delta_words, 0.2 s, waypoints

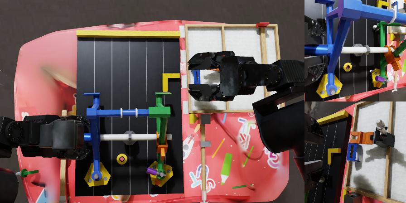R 157 757 167, -51 84 16, 4 20 -98, 33. L -97 771 23, 49 87 0, 1 0 -100, 21. Camera 858, 8 99 14, 100 -8 0

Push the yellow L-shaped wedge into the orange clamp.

R right 3 down 9 away 5 tipnear 1 cw 1 tipright 1 open 1 L tipaway 0 close 18
